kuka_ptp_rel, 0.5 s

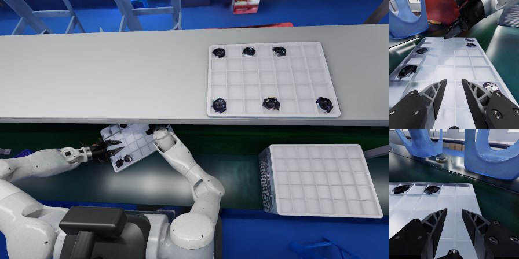R joints 116 78 -139 -82 33 36 -14, 528 79 42, 68 45 -58, 55 -83 0, 31. L joints -16 -29 82 -90 -76 -38 -19, 374 268 41, 44 -70 -57, -85 -53 0, 31. Camera 121 -234 973, 36 7 -93, 4 -100 -6

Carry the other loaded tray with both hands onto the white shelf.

R: PTP_REL {A1 -0.07, A2 0.14, A3 -0.50, A4 1.63, A5 -0.33, A6 -1.57, A7 0.47}
R: GRIP(31.7)
L: PTP_REL {A1 3.03, A2 -0.91, A3 -1.31, A4 1.49, A5 -0.34, A6 -1.31, A7 0.55}
L: GRIP(31.8)
